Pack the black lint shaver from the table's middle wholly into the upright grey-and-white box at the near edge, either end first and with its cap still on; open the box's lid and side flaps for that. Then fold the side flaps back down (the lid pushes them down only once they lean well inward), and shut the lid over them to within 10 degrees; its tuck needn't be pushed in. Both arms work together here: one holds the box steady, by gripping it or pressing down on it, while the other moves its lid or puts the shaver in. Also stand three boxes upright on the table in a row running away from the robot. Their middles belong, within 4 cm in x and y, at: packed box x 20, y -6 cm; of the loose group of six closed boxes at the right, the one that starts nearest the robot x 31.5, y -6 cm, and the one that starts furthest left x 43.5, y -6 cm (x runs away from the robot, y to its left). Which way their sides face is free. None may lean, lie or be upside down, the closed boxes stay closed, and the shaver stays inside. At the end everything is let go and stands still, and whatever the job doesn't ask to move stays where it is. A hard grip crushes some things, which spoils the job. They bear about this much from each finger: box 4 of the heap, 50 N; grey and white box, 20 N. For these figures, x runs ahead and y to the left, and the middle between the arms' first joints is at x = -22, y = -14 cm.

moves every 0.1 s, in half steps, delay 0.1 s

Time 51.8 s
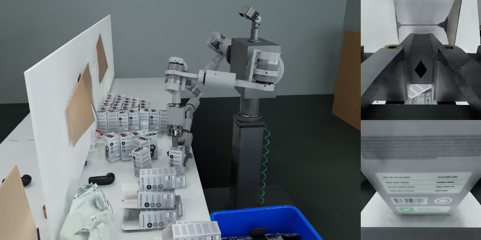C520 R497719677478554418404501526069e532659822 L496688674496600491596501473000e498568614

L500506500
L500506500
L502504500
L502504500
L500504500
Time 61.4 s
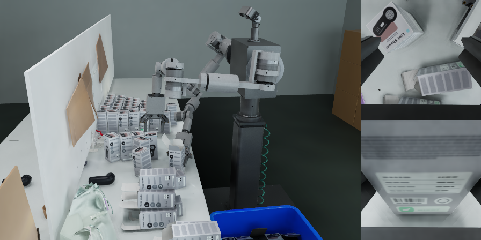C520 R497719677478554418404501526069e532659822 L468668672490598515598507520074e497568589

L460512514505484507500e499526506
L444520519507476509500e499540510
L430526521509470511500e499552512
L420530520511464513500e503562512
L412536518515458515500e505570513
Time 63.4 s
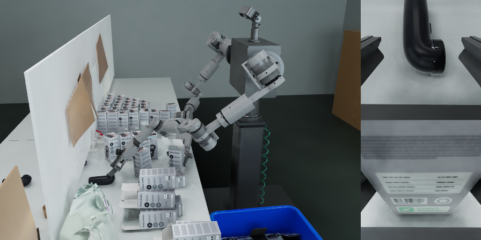C520 R497719677478554418404501526069e532659822 L412714650433574496491497600074e519632597

L505510494e506506505
hold
hold
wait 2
R506492505514498497500 L501506508503502492500
R511484509527496493500 L502514516506502484500
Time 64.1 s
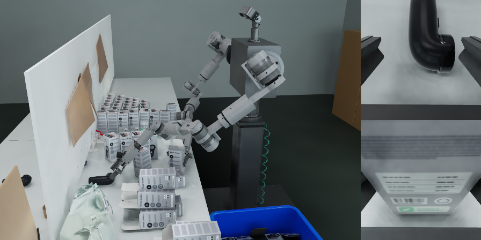C520 R498719677479555420403501526069e531659821 L413717649434575495489497599074e520633598

R505482513533496493500 L500516516508502483500
R496482516533496495500 L503518514508502483500
R494484518533494495500 L497518510505500488500
R496488520531494495500 L493518507503500494500
R497490510518496498500 L497510506
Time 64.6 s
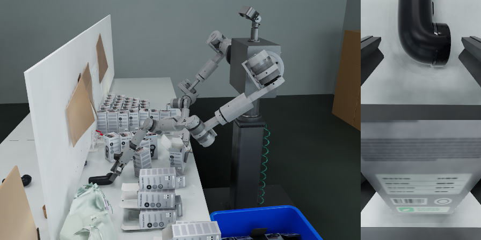C520 R498716682486578439402500522069e524655811 L412721651444583500489493599074e517630603

R501494508516496498500 L496508504
R502498516523496494500 L494512501
R501494512520496496500 L494514501
R501494510518498496500 L494512501
R501496512518498496500 L494510501
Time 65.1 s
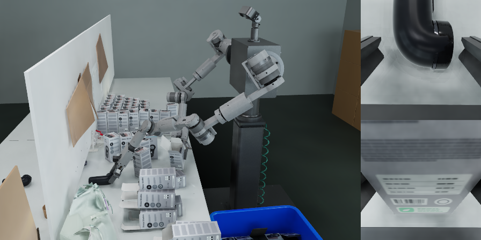C520 R498714685491588453402499519069e516650800 L411724652444583500489493599074e517629607

R501494510518496498500 L496510502
R501494508516496498500 L496510502
R501494506512496497500 L498504500
R499496508512498499500 L500500502
R501496508512498499500
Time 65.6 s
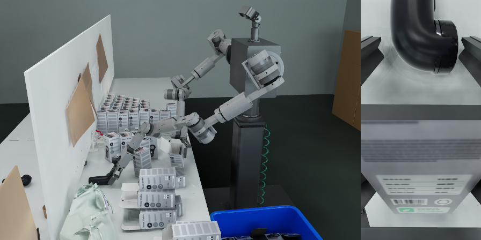C520 R498713688494594466401500516069e512645791 L410726652444583500489493599074e518629610

R501496506510498499500
R499496506508498499500e508496475
R500498504508498499500e510498475
R502498502506498499500
R502498504506498499500
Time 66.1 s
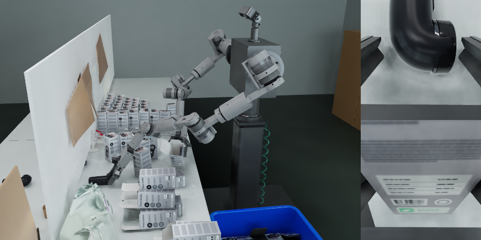C520 R499713690496597474401500514069e512642785 L410726652444583500489493599074e518629610

R499498506508500499500
R500496504508498499500
R500496502506498499500
R500498504506500499500e512500481
R501498506506498499500e514502481
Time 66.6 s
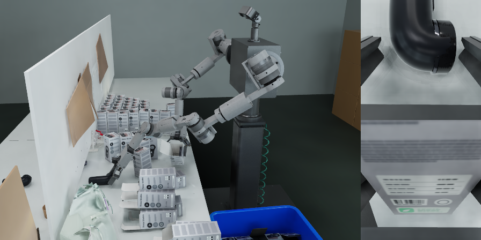C520 R498712691497598481401500513069e511640781 L410726652444583500489493599074e517629610

R504498504506498499500
R502498504508500499500 Le492492497
R500498504508500499500 Le492490497
R500496502
hold
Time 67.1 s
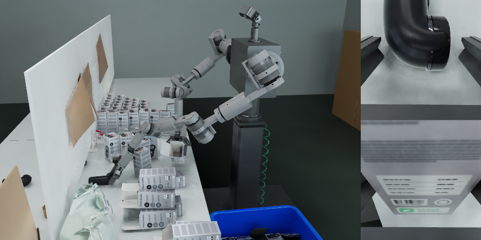C520 R499711692499599487401500512069e512639777 L411727653445583501490493599074e517628610

hold
hold
hold
hold
hold
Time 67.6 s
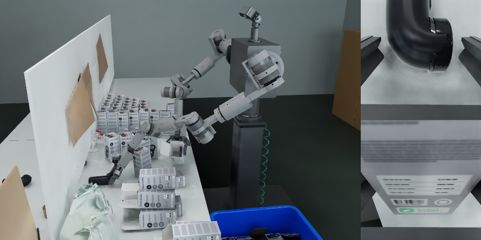C520 R499711692499599487401500512069e512638776 L410726653445583500490493599074e517628610

hold
L500500500500500500495
L500500498500500500495
L500502500500500500489
L500502498500500500489
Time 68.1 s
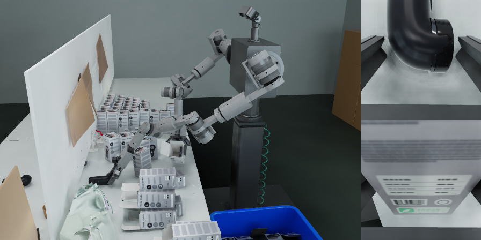C520 R499711692499599487401500512069e512638776 L410726653444583500490493599068e517628610

L500500500500500500489
L500500500498500500489
L500500502500500500489
L500500500500500500489
L500500498500500500489
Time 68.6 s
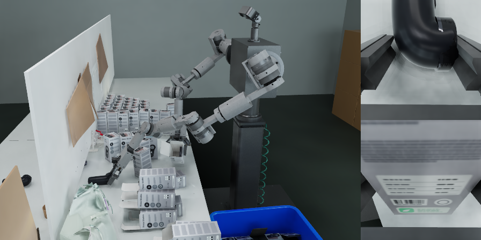C520 R499711692499599487401500512069e512638776 L410726652444583500489493599053e517628610

L500500500500500500495
L500500500500500500495
L500500502500500500495
L500500500500500500505
hold
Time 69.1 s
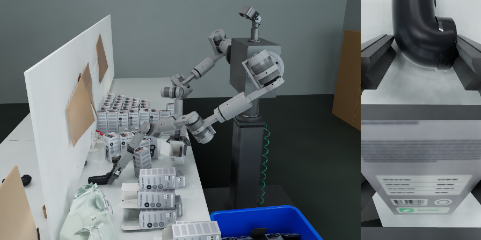C520 R499711692499599487401500512069e512638776 L410726652444583500490493599053e516628610

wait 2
L500498498498502498500e498498500
L507490491497502494500e493492491
L513480485495504489500e486486479
L522470478491508485500e481480470
L533458473492512479500e478474462
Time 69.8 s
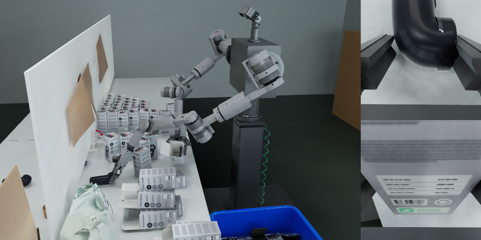C520 R499711692499599487401500512069e512638776 L413724650450586499492497600053e515626607

L545446474491518473500e474470453
L557430475491526471500e473462451
L570414481493534469500e473460441
L584402478495542467500e476456439
L594388479497548468500e478454440
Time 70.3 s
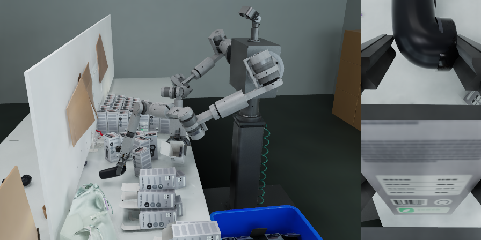C520 R499711692499599487401500512069e512638776 L429707645473596500517504598053e508617595

L599378473497554470500e481452442
L604372468496560474500e485452442
L602372458498564478500e489454443
L597378449498564480500e493456447
L590390442498560484500e494460453
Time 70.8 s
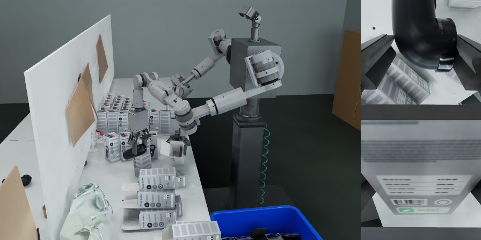C520 R499711692499599487401500512069e512638776 L456675636500600504566497575053e505605580

L578404443497554488500e498466460
L561422446497544490500e499472468
L544442458497532494500e500478478
L525466474498520498500e499488486
L509488491500508498500e501496494
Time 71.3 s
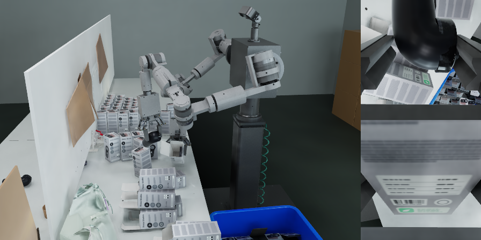C520 R499711692499599487401500512069e512638776 L472655624510599499589492544053e504598571

hold
hold
hold
hold
L526522521496522500500e500524526
L582568568488566499500e508582581
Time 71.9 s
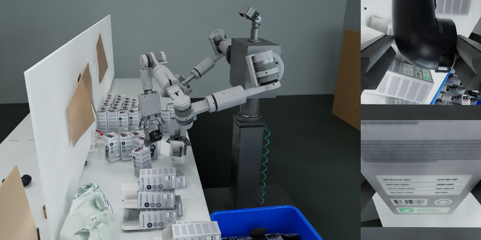C520 R499711692499599487401500512069e512638776 L473655623510599498591492540053e504600573

L627592605488594497500e526622625
L612568593494574497500e532602606
L552528541498530498500e518544548
L511506509500506498500
hold
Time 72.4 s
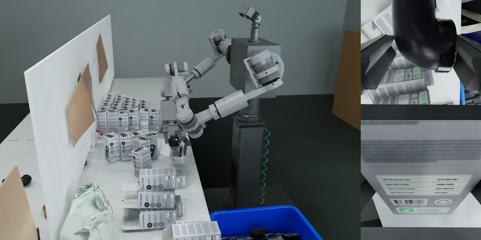C520 R499711692499599487401500512069e512638776 L494669641508599487599491489053e509618592

hold
hold
L502522526e502506518
L506570587e510520561
L512608628e521530592
L512590604e521524578
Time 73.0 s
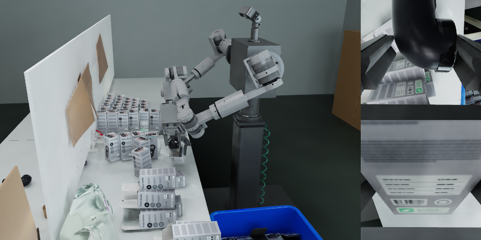C520 R499711692499599487401500512069e512638776 L494678652508599487599491490053e510619597

L506540545e511510535
L501508508
hold
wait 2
L501504506
L503508510
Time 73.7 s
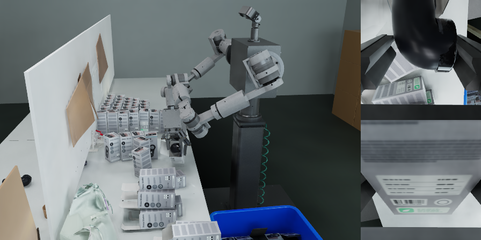C520 R499711692499599487401500512069e512638776 L496687661508599487599491489053e512622606

L505510511
L505508509
L504504504
L502504504
L501506506
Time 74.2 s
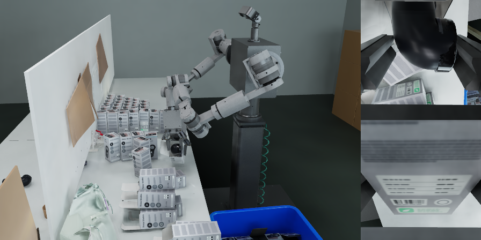C520 R499711692499599487401500512069e512638776 L496688663508599487599491489053e512623608

L501506506
L501506506
L501504506
L501504506
L502504504
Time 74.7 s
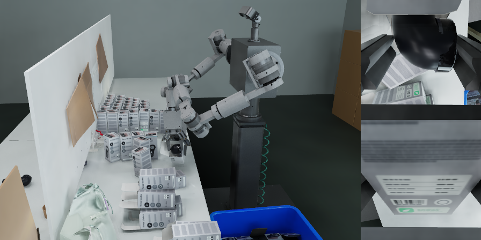C520 R499711692499599487401500512069e512638776 L497690665508599487599491489053e513623609

L502502504e494492497
L500502504e492490497
L500502504
L500504502
L502504504
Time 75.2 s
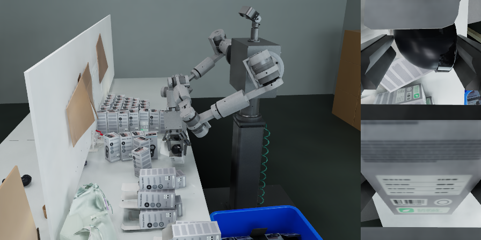C520 R499711692499599487401500512069e512638776 L497691666508599487599490489053e512622609

L502504504
L500504504
L500502504
L502502504
L502504504
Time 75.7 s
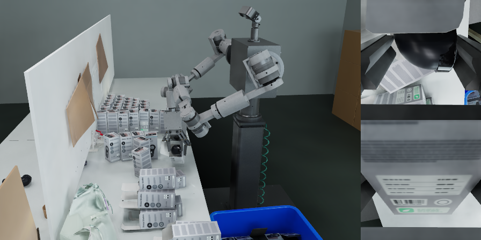C520 R499711692499599487401500512069e512638776 L497692667508599487599490489053e512622610

L500504502
L500502502e494492497
Le494492497
hold
hold
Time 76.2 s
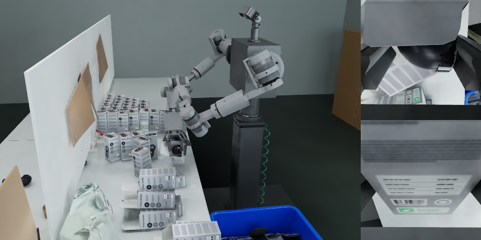C520 R499711692499599487401500512069e512638776 L497692668508599487599490489053e512622610

hold
L502500498500500500514
L504500498500500500511
L504500498500500500508
hold
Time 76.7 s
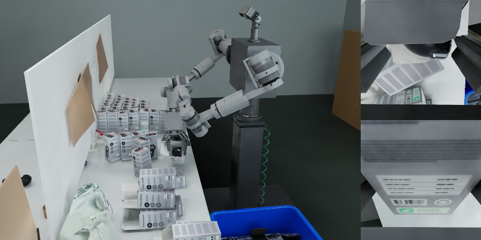C520 R499711692499599487401500512069e512638776 L498692668508599487599491489063e512622610

hold
hold
L501488494
L499478488
L499482488
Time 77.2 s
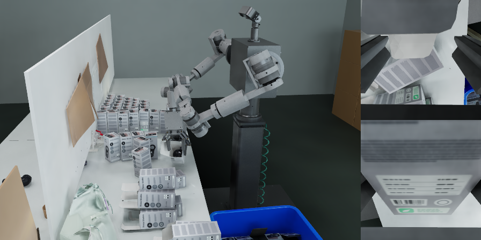C520 R499711693499599488401500512069e512638776 L498691666508599487599491489063e512622609

L499482488
L499478488
L497480490
L497480488
L497476486
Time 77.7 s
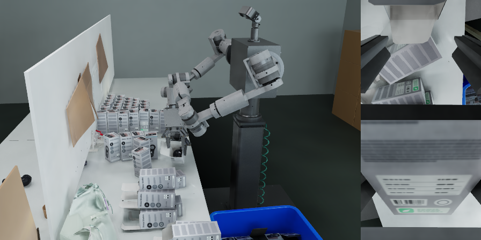C520 R499711693499599488401500512069e512638776 L497686663508599487599491489063e510620607

L499480488
L500490496
hold
hold
hold
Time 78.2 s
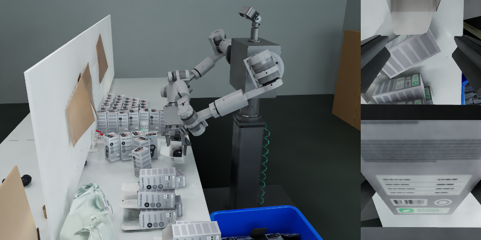C520 R499711693499599488401500512069e512639778 L497683662508599487599491489063e510619606

R494502495486500501500 L500490498500500500484
R491504491472502503500 L500480496500500500484
R489506493468502503500 L501476494500500500473
R489506491470502503500 L501476494500500500487
R487506491470502503500 L498476496500500500476
R489504489469502505500 L496476496500500500486
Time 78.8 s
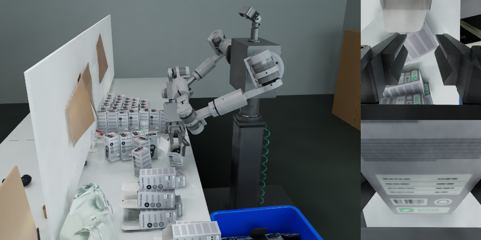C520 R496712689496593463401500513069e515647793 L497677661508599487599491489027e508617605

R487504489467504505500 L490478497502500502483
R487504487468502503500 L486482501504502502494
R483506486470502503500 L482488504504502502491
R481504484470504503500 L477494506504500502500
R481506486470504503500 L477498508504500502500
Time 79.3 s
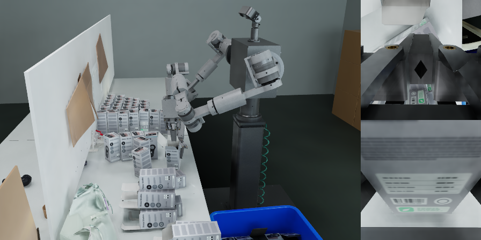C520 R493713685491578438401500514069e524655810 L494673661506599489599492488000e507614605

R481510488470504503500 L479498508504502502500
R483510486472504503500 L481500508
R485508485476502502500 L481500508504500502500
R484504480484502500500 L481500506
R482498480490502501500 L483500506504502502500
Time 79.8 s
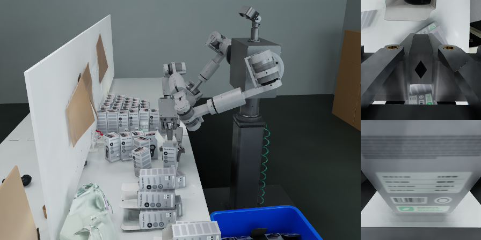C520 R488715681488560421401501516069e531659819 L489673663505600492599494487000e506613604

R487496485494500501500 L489500505
R487500487494500499500 L487500505504502502500
R485502487 L485500507
R489500489 L487500505
R491504489498500502500 L489500505502500500500
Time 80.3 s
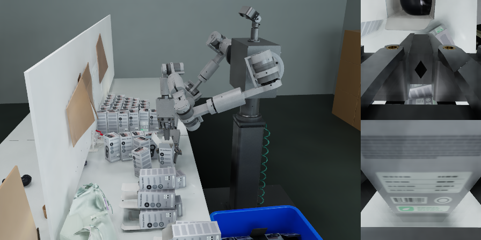C520 R484715677487556418401501516069e530658816 L486673664503600495599496486000e506612603

R491508491496500502500 L487500505504500502500
R491508493 L487500505
R493510493 L489500505
R496512496 L490498503502502500500
R498510498 L492498503
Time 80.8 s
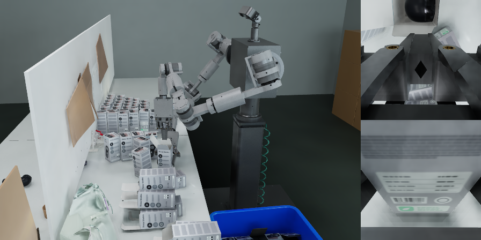C520 R482717675487554417401500516069e529658814 L483673665502600496599498486000e505611603

R498510498 L492500503
R500508498 L494500503502500502500
L494500503
L494500503
L494500503502502500500
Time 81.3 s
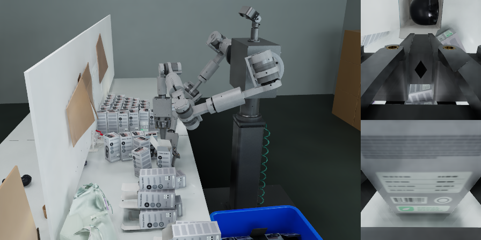C520 R481719675487554417401501516069e530658813 L481673666501600498599499485000e505611603

L494500503
L494500501
L496500502
L496500502
L496500502502500502500
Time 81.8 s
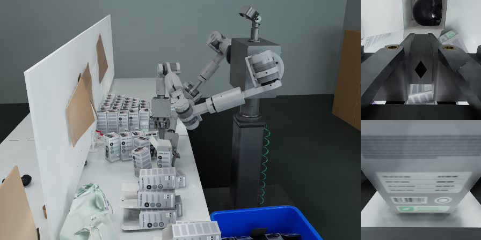C520 R482719675487554417401501516069e530658813 L479673666501600499599499485000e505611603

L496500502
L496500502
L496500504
L496500504
L496500502
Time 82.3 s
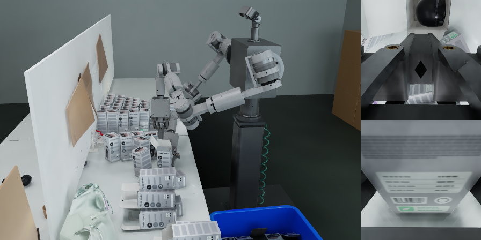C520 R481719675487554417401501516069e530658813 L478673667500600499599500485000e505610603

L496500502502502500500
L496500502
L496500502
hold
hold
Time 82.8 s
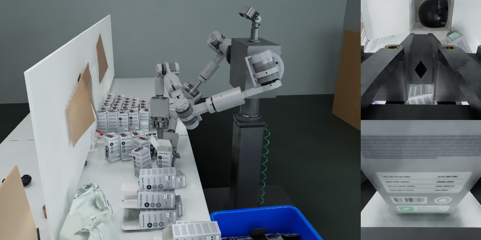C520 R481719675487554417401501516069e530658813 L477673667500600500599500484000e505610603

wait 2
L503510492
L506518484
L505514488
L501514488
L500516484
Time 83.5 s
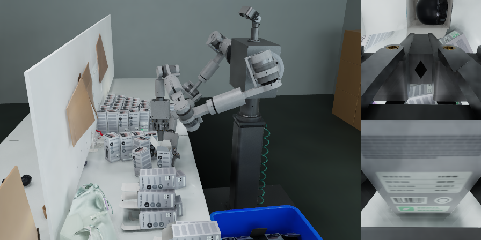C520 R482719675487554417401501516069e530658813 L478675665500600500599500484000e506612601

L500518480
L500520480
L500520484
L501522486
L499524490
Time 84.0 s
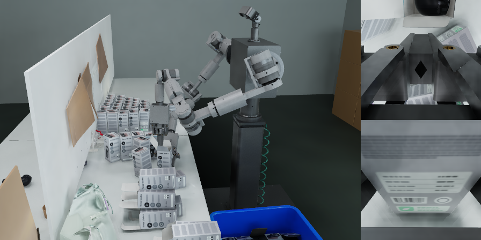C520 R482719675487554417401501516069e530658813 L478680661500600500599500485000e507615597

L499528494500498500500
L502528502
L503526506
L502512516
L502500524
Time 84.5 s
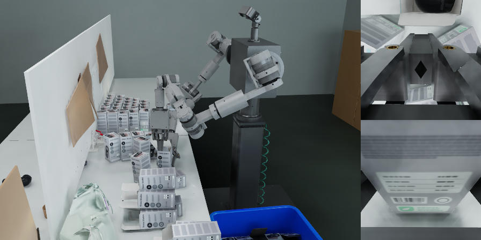C520 R482719675487554417401501516069e530658813 L477686661500600500599500485000e509618596

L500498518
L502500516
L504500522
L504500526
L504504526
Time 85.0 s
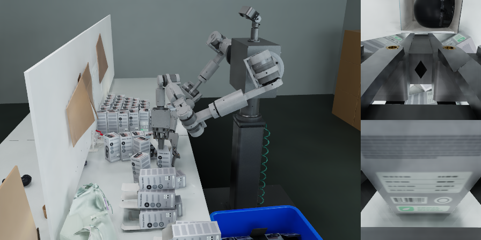C520 R482719675487554417401501516069e530658813 L478686666500600500599500485000e509618600

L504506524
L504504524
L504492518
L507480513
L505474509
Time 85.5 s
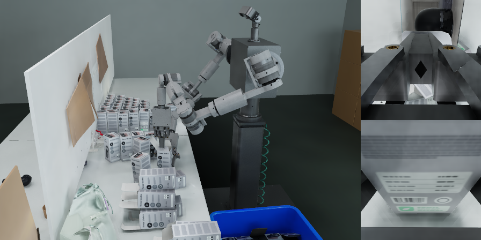C520 R482719675487554417401501516069e530658813 L479686671499600500599501485000e508617605

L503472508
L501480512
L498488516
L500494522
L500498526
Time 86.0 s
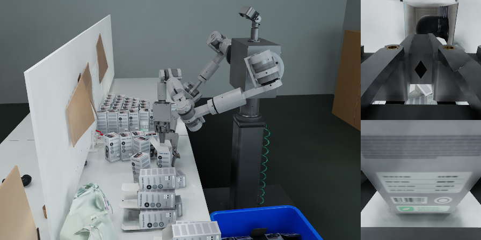C520 R482719675487554417401501516069e530658813 L479681675499600500599501485000e507614609

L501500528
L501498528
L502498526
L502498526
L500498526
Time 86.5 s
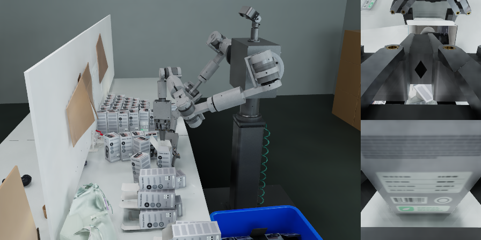C520 R482719675487554417401501516069e530658813 L479681682499600500599501485000e507612615

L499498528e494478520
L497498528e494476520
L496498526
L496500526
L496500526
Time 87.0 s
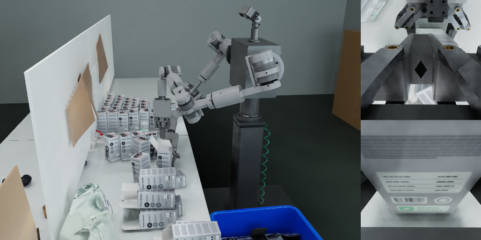C520 R482719675487554417401501516069e530658813 L479680688499600500599501486000e507608621

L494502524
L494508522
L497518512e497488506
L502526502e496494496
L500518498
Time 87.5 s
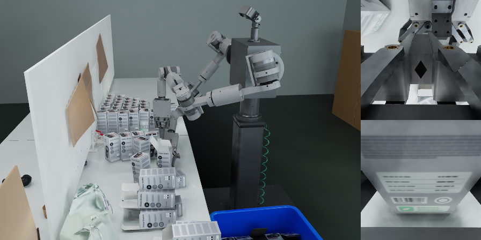C520 R482719675487554417401501516069e530658813 L478683694500600501599501484000e508606625

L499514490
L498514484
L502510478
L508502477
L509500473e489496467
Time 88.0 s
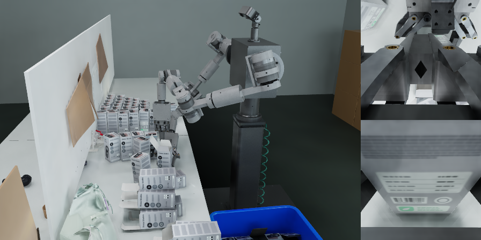C520 R482719675487554417401501516069e530658813 L479686690500600501599500485000e507607621

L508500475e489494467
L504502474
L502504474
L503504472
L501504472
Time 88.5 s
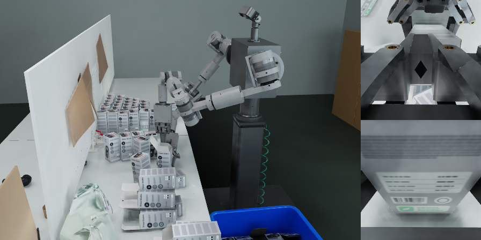C520 R482719675487554417401501516069e530658813 L480687684499600500599501484000e505608614

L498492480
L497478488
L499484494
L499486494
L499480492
